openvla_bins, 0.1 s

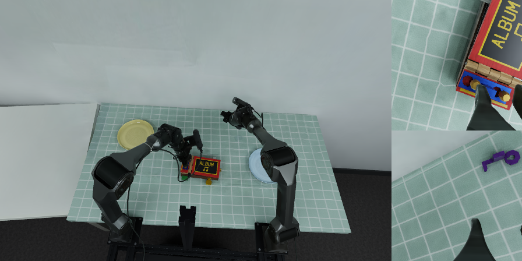R 178 -43 1130, -5 10 99, 88 48 0, 43. L -35 113 997, 25 47 85, 19 83 -52, 33. Camera 1025, 3 -53 -85

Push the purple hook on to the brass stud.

132 126 135 130 131 119 95 127 127 129 129 130 133 86
